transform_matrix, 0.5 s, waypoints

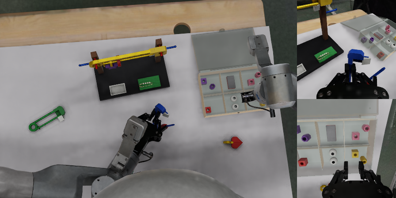R 322 -289 87, 10 -7 -99, 3 -100 8, 22. L 297 -22 100, 75 -54 -39, -55 -83 10, 5. Camera 133 11 1190, 19 -2 -98, -8 -100 0
right matrix: 0.994 0.035 0.099 0.322 0.042 -0.996 -0.075 -0.289 0.096 0.079 -0.992 0.087; gripper: 0.022
left matrix: 0.376 -0.546 0.749 0.297 -0.135 -0.832 -0.539 -0.022 0.917 0.101 -0.386 0.100; gripper: 0.005

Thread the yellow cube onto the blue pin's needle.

right matrix: 0.994 0.040 0.106 0.325 0.049 -0.995 -0.084 -0.294 0.103 0.088 -0.991 0.086; gripper: 0.021
left matrix: 0.375 -0.546 0.749 0.297 -0.134 -0.832 -0.539 -0.022 0.917 0.102 -0.385 0.100; gripper: 0.000
